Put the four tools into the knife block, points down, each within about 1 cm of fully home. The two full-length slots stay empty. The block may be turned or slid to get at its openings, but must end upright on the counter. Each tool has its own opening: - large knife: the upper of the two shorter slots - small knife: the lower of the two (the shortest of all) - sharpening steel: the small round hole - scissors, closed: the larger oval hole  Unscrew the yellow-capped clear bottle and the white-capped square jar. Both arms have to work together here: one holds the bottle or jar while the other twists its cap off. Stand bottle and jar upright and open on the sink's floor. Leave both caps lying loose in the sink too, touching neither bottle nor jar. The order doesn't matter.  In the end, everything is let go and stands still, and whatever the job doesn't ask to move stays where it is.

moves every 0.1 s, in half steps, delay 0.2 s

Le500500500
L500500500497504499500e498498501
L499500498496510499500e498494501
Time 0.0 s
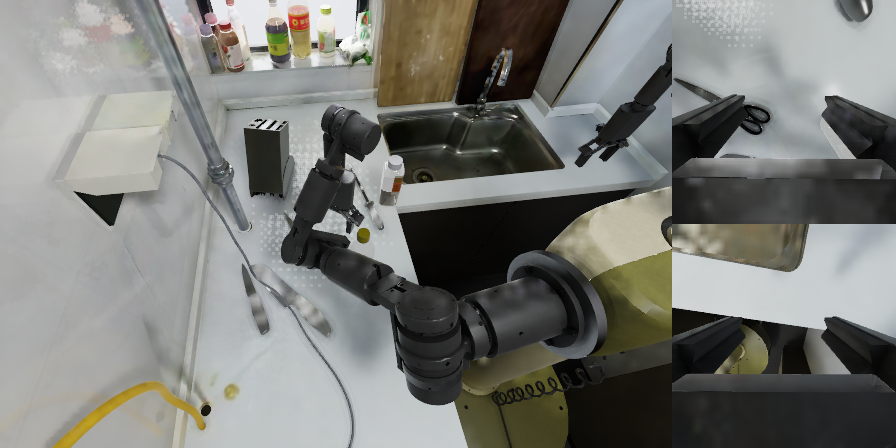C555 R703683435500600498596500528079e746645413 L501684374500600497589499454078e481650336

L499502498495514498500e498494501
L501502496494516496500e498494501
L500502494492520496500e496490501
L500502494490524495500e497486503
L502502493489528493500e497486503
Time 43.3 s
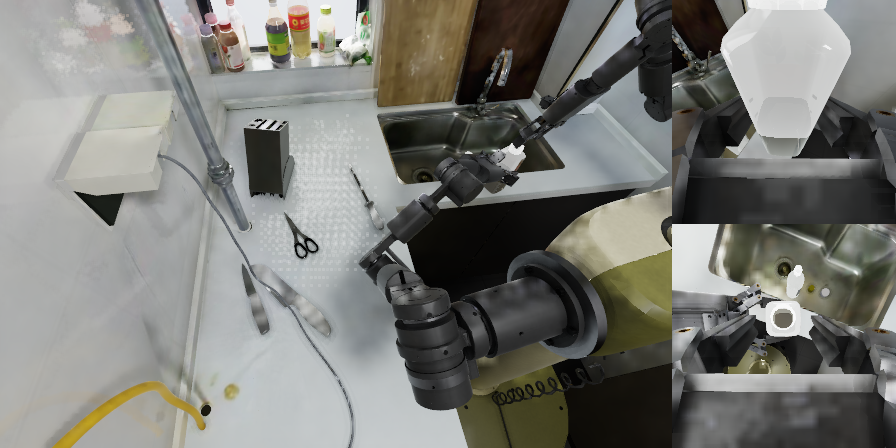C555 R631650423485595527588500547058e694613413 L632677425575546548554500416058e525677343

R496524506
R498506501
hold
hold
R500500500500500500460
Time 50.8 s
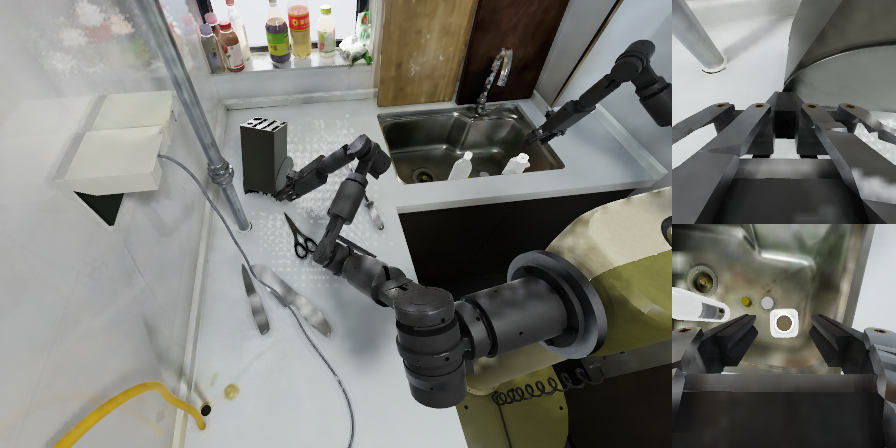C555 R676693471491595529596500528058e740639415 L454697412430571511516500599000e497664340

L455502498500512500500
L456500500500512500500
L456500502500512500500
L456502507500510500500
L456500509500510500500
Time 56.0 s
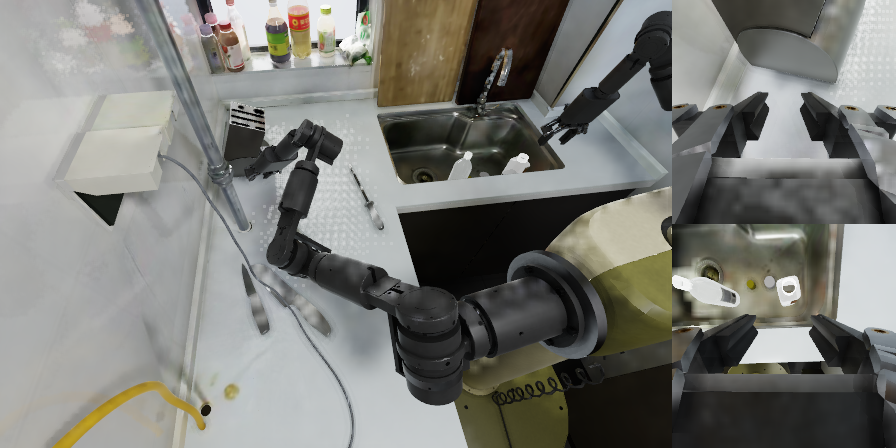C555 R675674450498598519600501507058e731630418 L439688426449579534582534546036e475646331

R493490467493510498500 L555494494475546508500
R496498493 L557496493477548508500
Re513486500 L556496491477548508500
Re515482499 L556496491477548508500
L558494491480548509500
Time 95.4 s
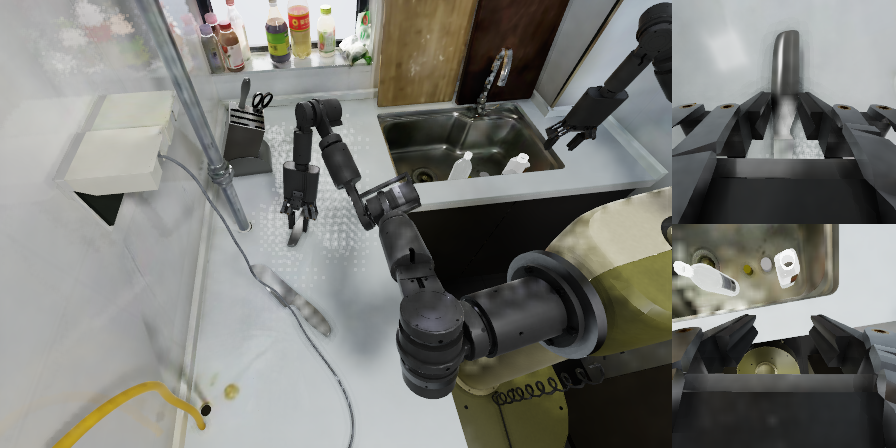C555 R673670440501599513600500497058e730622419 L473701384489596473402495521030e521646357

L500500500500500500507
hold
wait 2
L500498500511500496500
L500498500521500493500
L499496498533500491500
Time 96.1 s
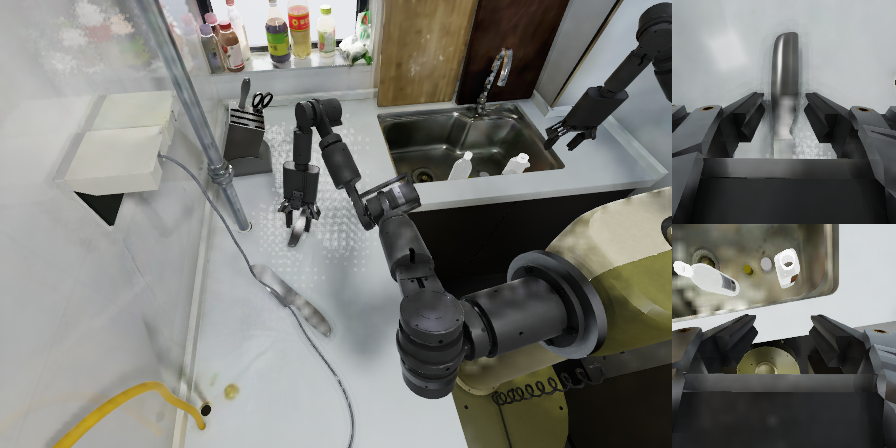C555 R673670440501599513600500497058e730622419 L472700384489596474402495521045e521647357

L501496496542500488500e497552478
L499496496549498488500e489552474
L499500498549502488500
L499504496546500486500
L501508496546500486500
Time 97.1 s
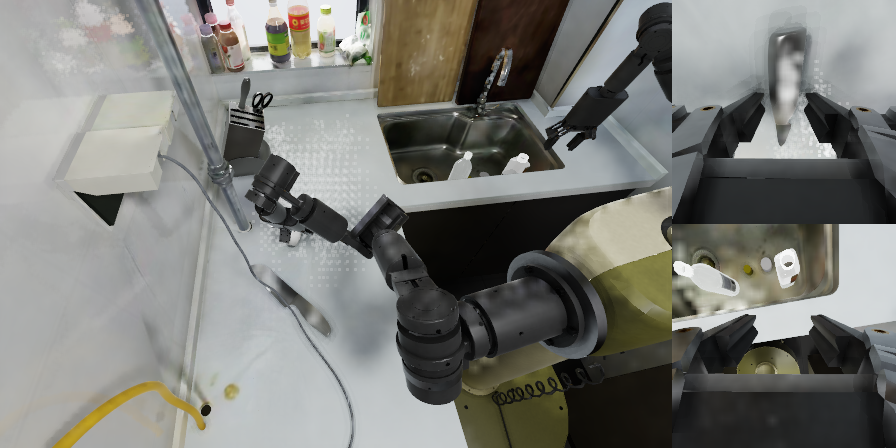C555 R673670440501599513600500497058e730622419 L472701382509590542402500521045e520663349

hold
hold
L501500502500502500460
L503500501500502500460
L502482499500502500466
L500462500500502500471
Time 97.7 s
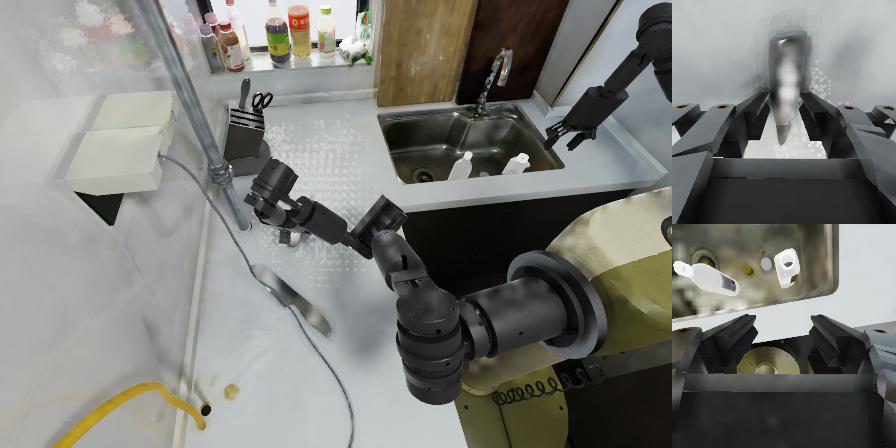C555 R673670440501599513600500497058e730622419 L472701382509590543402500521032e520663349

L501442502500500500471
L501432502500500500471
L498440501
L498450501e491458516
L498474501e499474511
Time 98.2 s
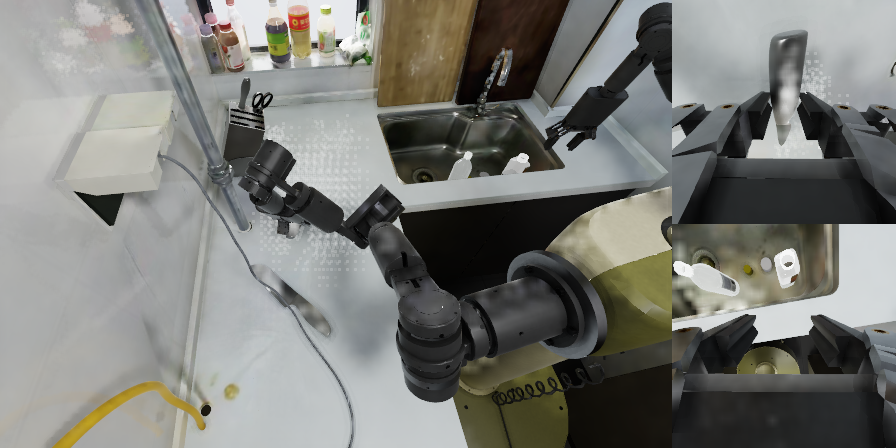C555 R673670440501599513600500497058e730622419 L473688383510590543403500522030e517656352

L501492502
hold
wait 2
L496488512502514512490
L491476522502528525490
L489470529503536533490
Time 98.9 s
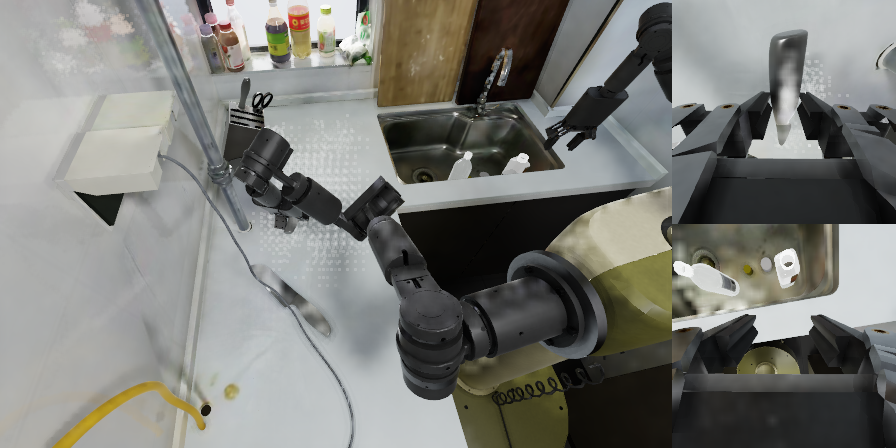C555 R673670440501599513600500497058e730622419 L472683383509590543403498524030e515651354

L486466534504542537490
L487464536504544537490
L488464534503542535490
L490462533502540535490
L488460534502540537490
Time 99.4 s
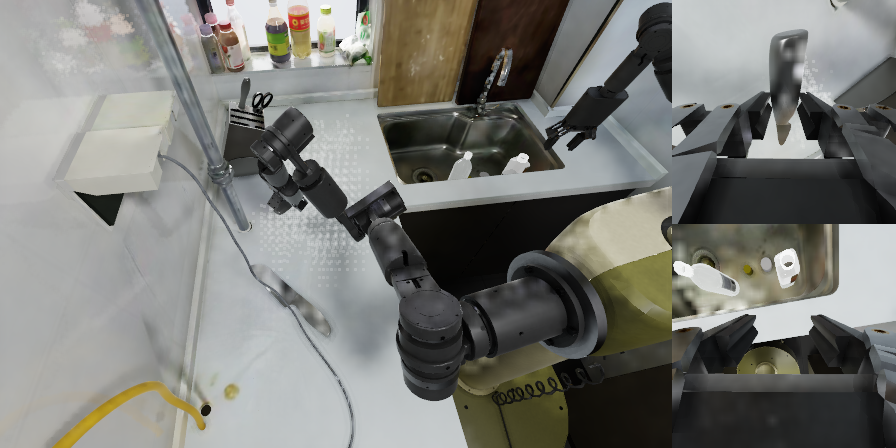C555 R673670440501599513600500497058e730622419 L469674391497589545424469557030e514651354

L490458533500542538490
L490458533500542538490
L490458533500540538490
L492458532500540538490
L493458534498540539490
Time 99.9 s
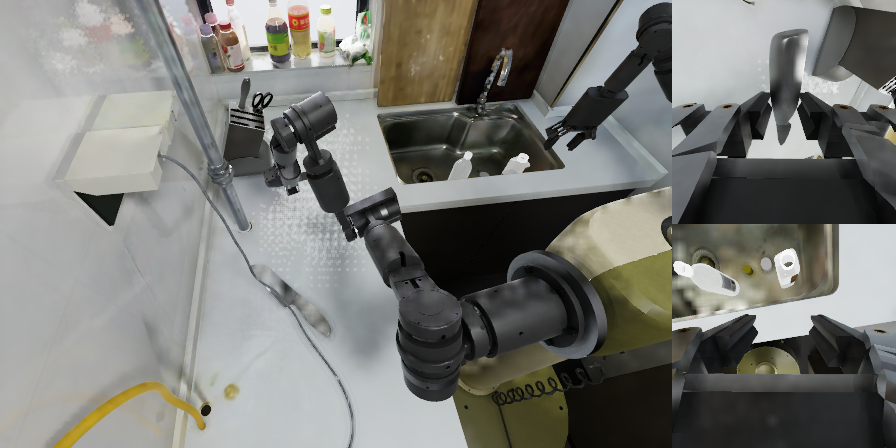C555 R673670440501599513600500497058e730622419 L466663400484585550467448579030e511651353

L493456534498540539490
L494456532498540539490
L496456531497538541490e486494496
L496456531497538541490e487494498
L496454531497538541490
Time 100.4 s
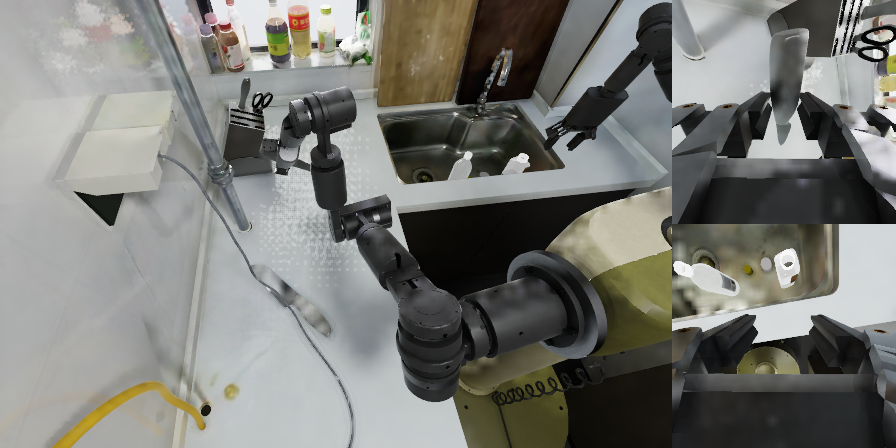C555 R673670440501599513600500497058e730622419 L464651410474578557520447582030e505650351

L496454531497536541490
L498456532497536541490
L498456532495536542490
L498454530495534542490
L500454530495534542490
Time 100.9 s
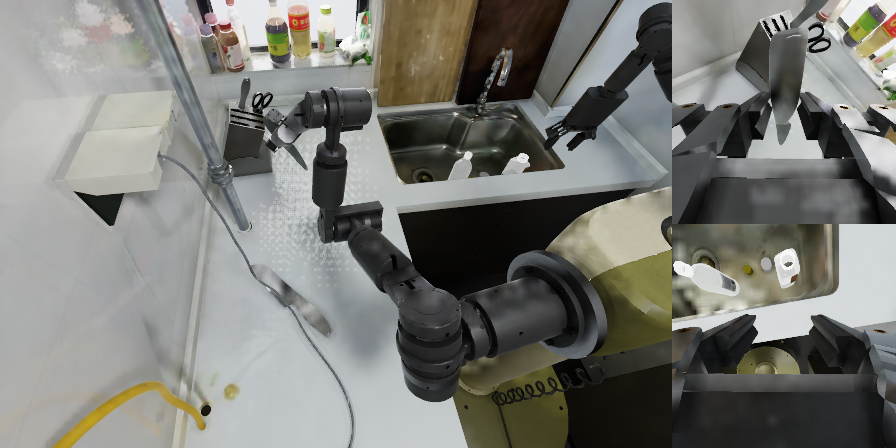C555 R673670440501599513600500497058e730622419 L463638418466567566566467567030e498648349

L502454529496534544490
L502456529497534546490
L502456529494532544490
L503456527494530544490e482488491
L505454526497530546490e482492489
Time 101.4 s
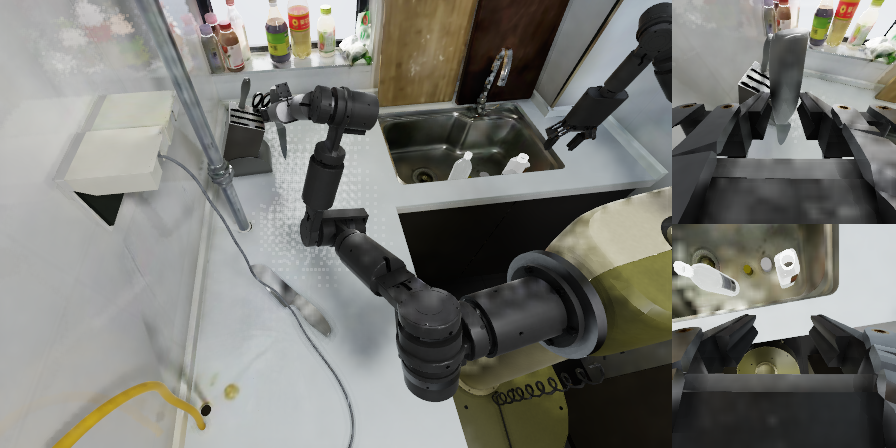C555 R673670440501599513600500497058e730622419 L464626427463555575591505541030e490645345

L502464537497526539490
L497470547497522535490
L492486556498512520490
L487498561
L488504557
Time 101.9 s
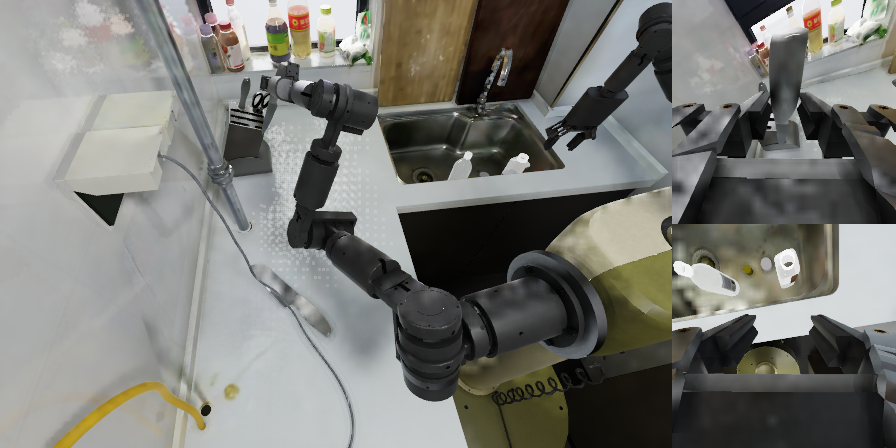C555 R673670440501599513600500497058e730622419 L464616437464545582590540518030e485642342

L488502553
L493502530
L498500507e509500508
hold
hold
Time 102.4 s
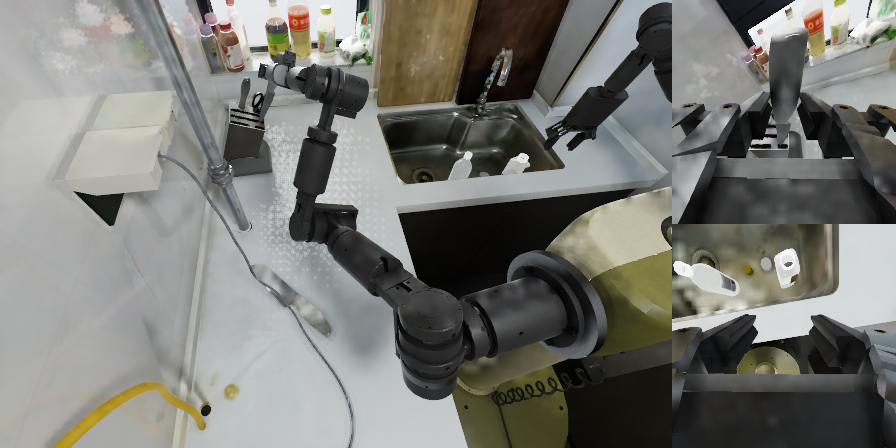C555 R673670440501599513600500497058e730622419 L461617449464545582590541517030e486639344

hold
hold
L496512499499500498490
L489522498497500497490
L487524500
L491518503
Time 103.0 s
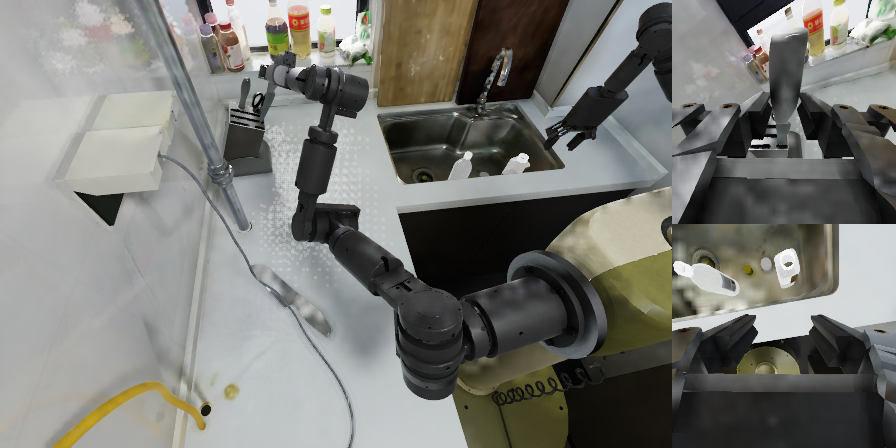C555 R673670440501599513600500497058e730622419 L461618449465545582590540517030e487640344

L491520503
L491520503
L492518501
L494514496
L497508497
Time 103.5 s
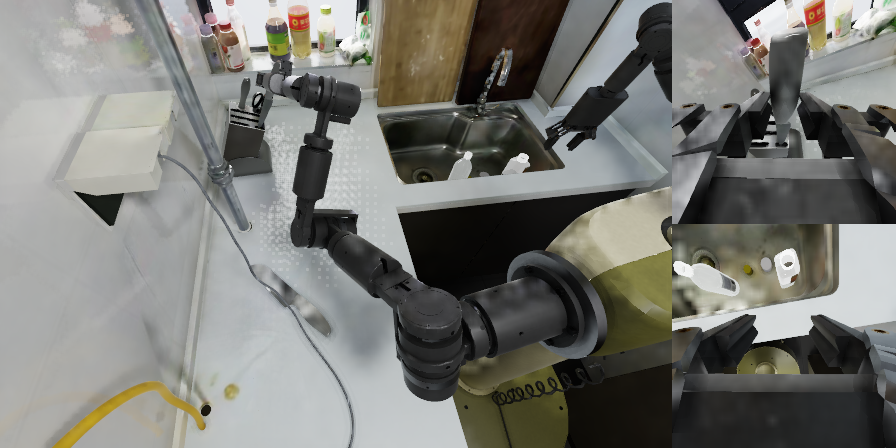C555 R673670440501599513600500497058e730622419 L458623449465546581590540516030e486643343

hold
hold
hold
L491516499
L482532498502500499490
L475546496
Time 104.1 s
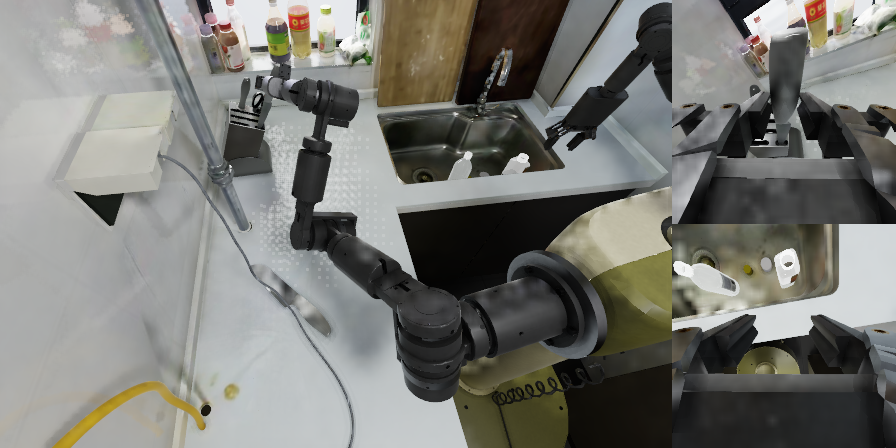C555 R673670440501599513600500497058e730622419 L457625449465546581590540516030e485646342

L473554495
L473558495
L473558496
L475554496
L479550494
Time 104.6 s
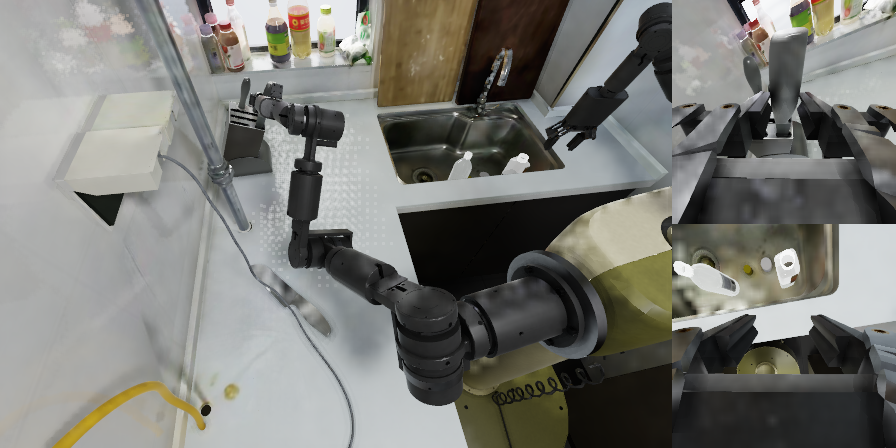C555 R673670440501599513600500497058e730622419 L450638448465546582590540517030e484654336

L489528498
L497508499
hold
hold
hold
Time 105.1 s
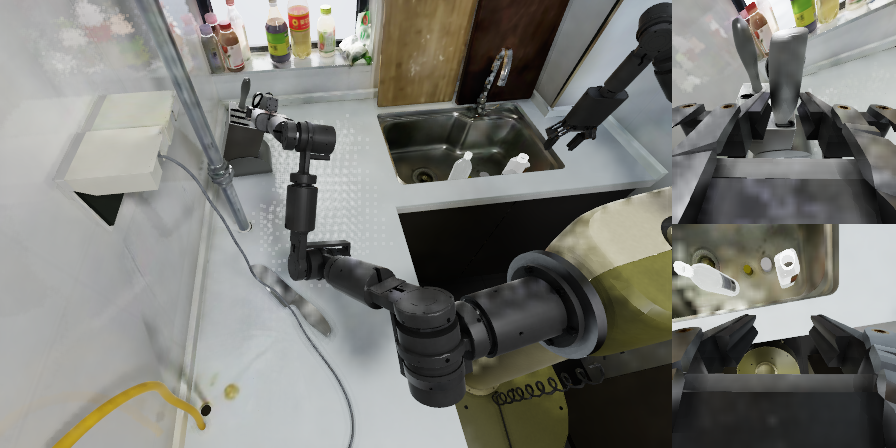C555 R673670440501599513600500497058e730622419 L447645447465546582590540517030e483660331

L501500502501498502514
L500500500501498502512
L497500499500500500511
L501500502500500500505
hold
hold
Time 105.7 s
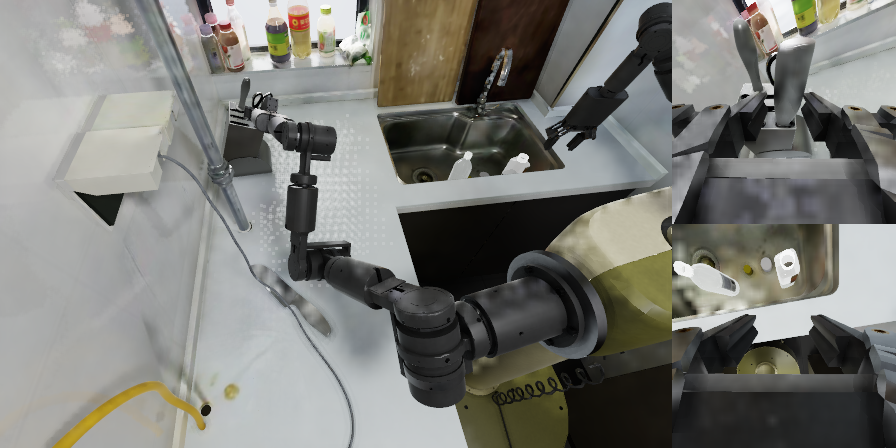C555 R673670440501599513600500497058e730622419 L447645447464545582590540517039e483660331

hold
L508488480
L518478460
L515488451501488491500
L508498444502476482500
L497514448504466475500
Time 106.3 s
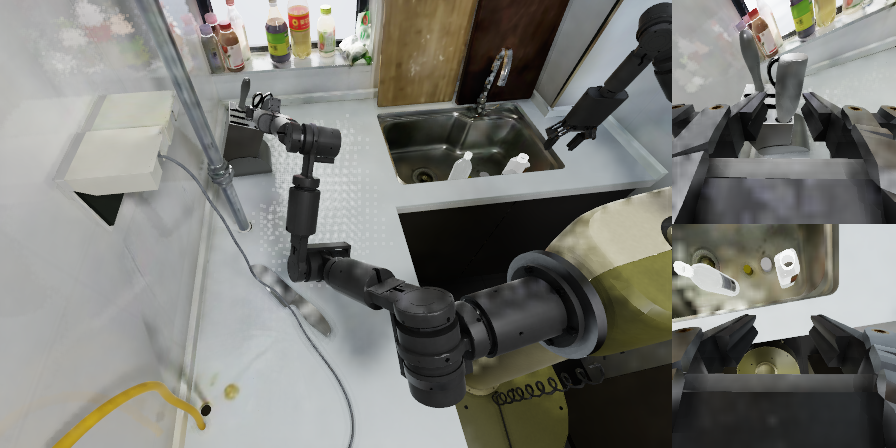C555 R673670440501599513600500497058e730622419 L449642442463545581590539519039e484660331

L491528455504458469500
L491532456505456466500
L491530456506454468500e555506538
L493532454507454470500e557504537
L494530451507454472500
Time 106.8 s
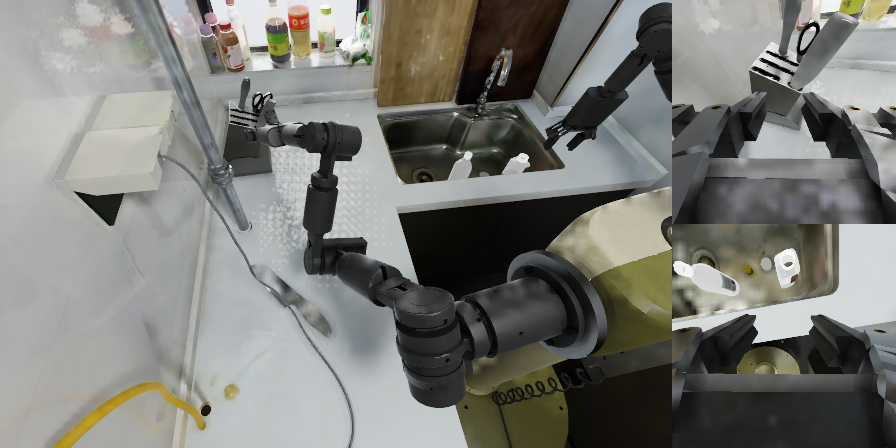C555 R673670440501599513600500497058e730622419 L448648428449554567584513553039e493663337

L495530449507452472500
L499530448508452474500
L503530446508452474500
L504530444509450476500
L506530443507450478500
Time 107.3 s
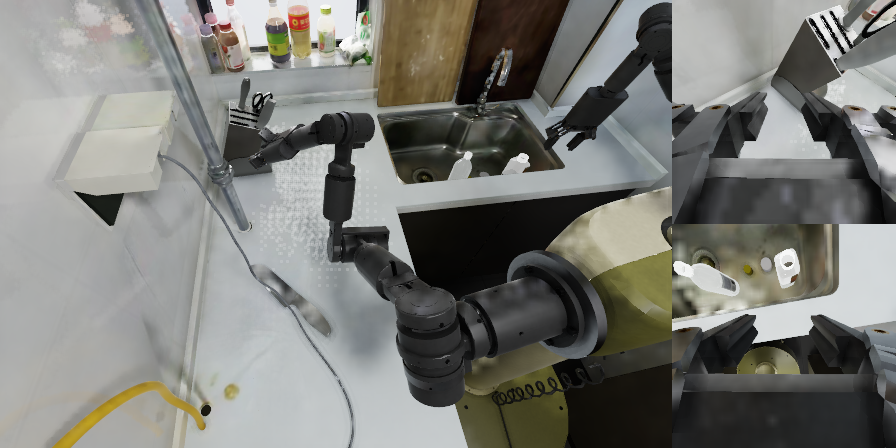C555 R673670440501599513600500497058e730622419 L446656414439565546551488585039e505663345

L506530443507450478500
L508528442508450480500
L511530439508448480500
L513530440508448480500
L513528440507448483500
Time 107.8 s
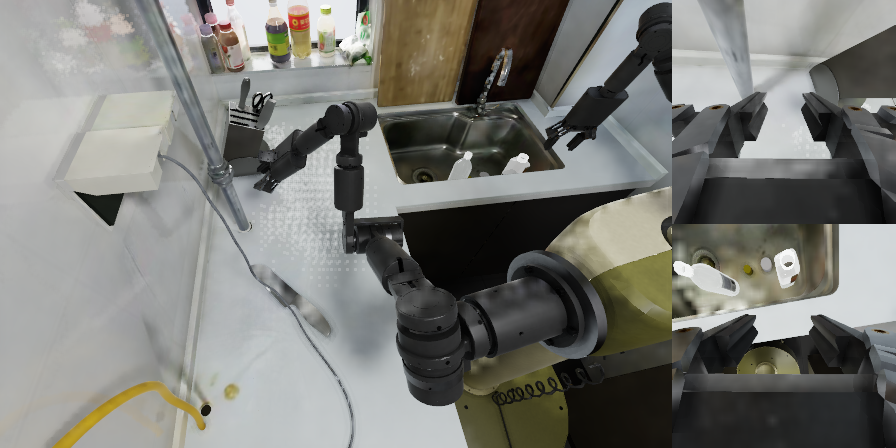C555 R673670440501599513600500497058e730622419 L448665398438575521501474597039e513661350

L515528440507448485500
L515528440507448485500
L517528439506446485500e499490504
L519528438504446486500e497490503
L522528440504448486500
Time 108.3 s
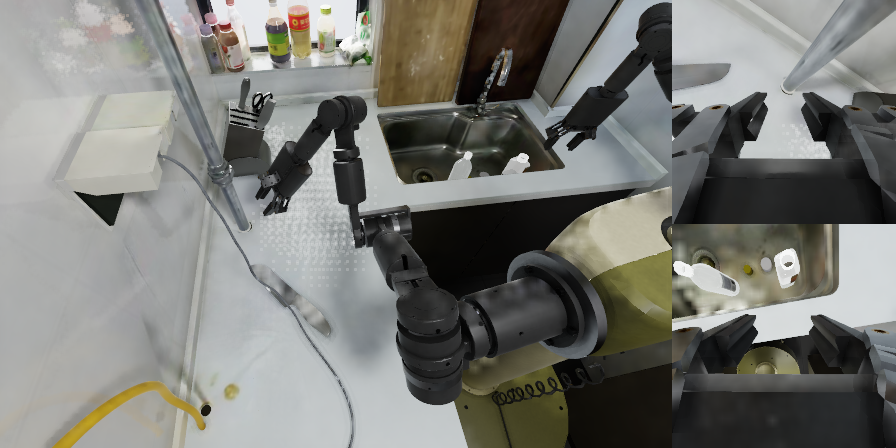C555 R673670440501599513600500497058e730622419 L452673382447585497449471581039e518658352

L522526440504446488500
L522524442502446489500
L522524442502446489500
L524524441501446491500
L525524443499446492500
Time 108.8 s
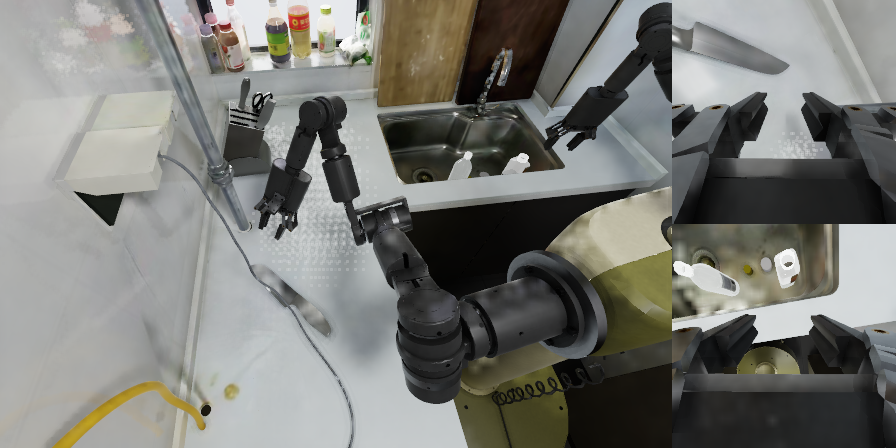C555 R673670440501599513600500497058e730622419 L457681365465591477412477543039e517656353

L525524443499444490500
L525522445499444490500
L528520446499446490500
L528518446497446491500e496488501
L527516449495444491500e495484504
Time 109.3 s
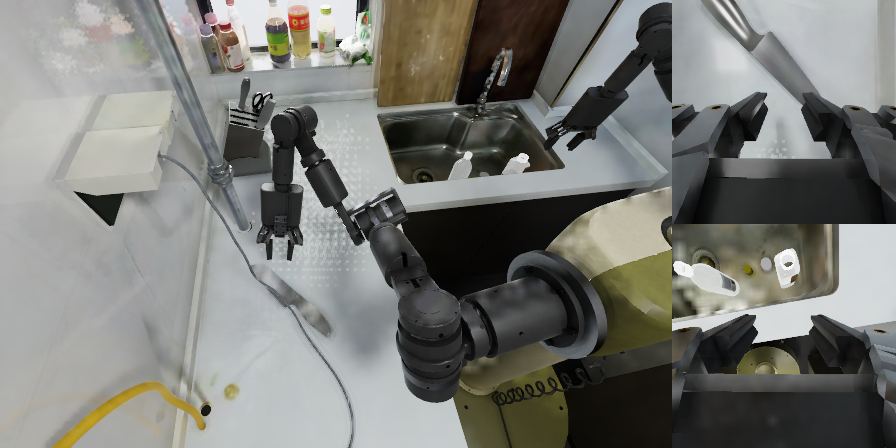C555 R673670440501599513600500497058e730622419 L465687349490593464401486491039e515654353

L528516452495444491500
L526514453495446491500
L528514452494446489500
L526512457495450491500
L521510463496456493500e487486500
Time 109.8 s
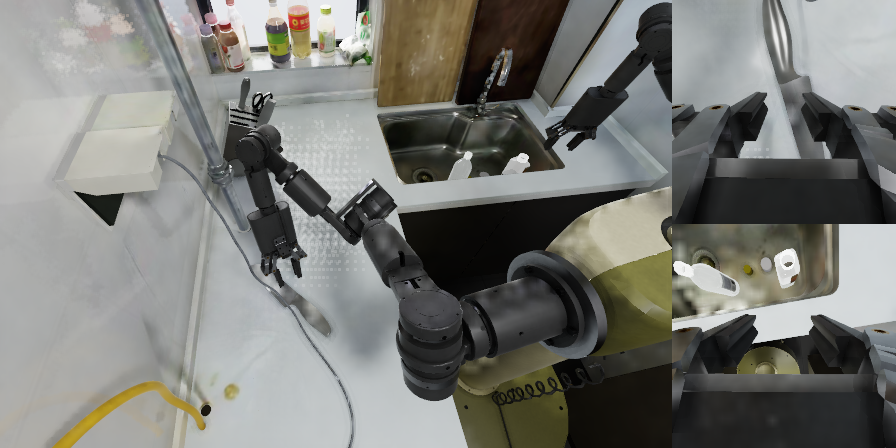C555 R673670440501599513600500497058e730622419 L472692336519590462419492442039e511652352

L510504480496478495500e498484505
L503500497
hold
hold
hold
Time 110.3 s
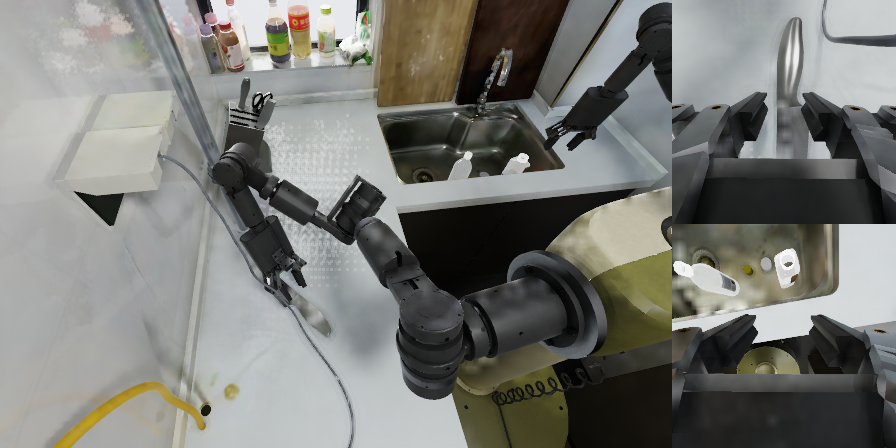C555 R673670440501599513600500497058e730622419 L476693329532588465435493424039e508651351

L506506492500500500508
L509514484500500500508
L511516483500500500506
L511516483e522502507
L508518487e523494511
L505518490
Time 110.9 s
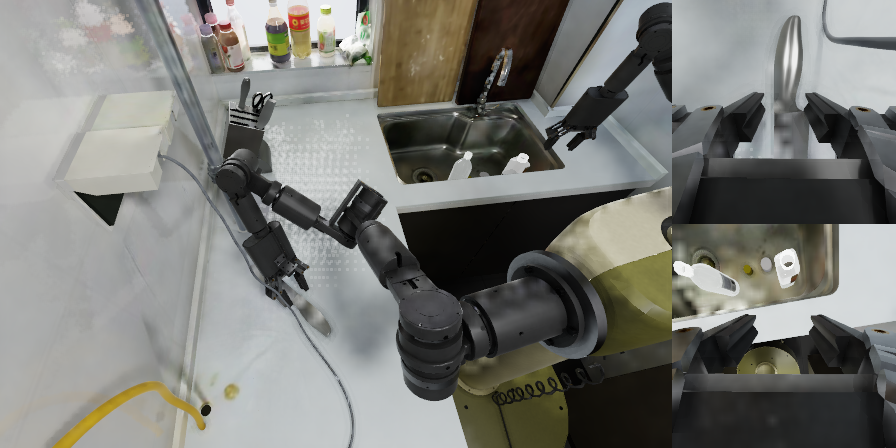C555 R673670440501599513600500497058e730622419 L477696326532588465435493424045e509654350

L504518494
L503518497
L502510499
Le506492506
Le506490506
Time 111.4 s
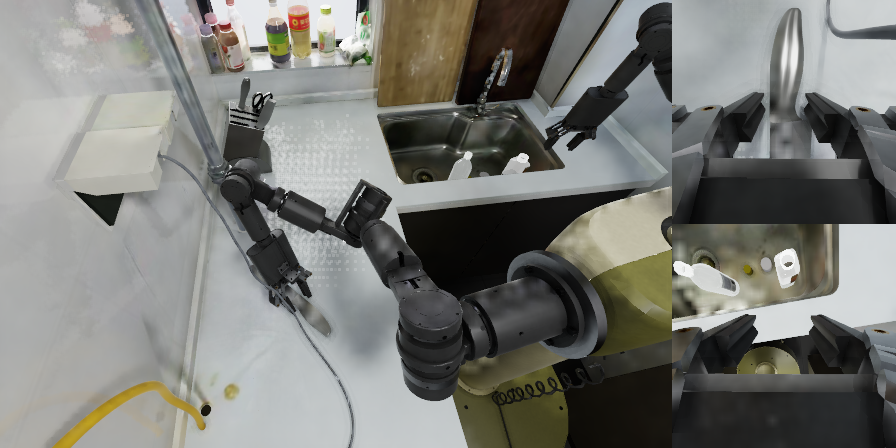C555 R673670440501599513600500497058e730622419 L478700324532588465435493424045e513654351

hold
hold
hold
L500500500500500500460
L500500500500500500460
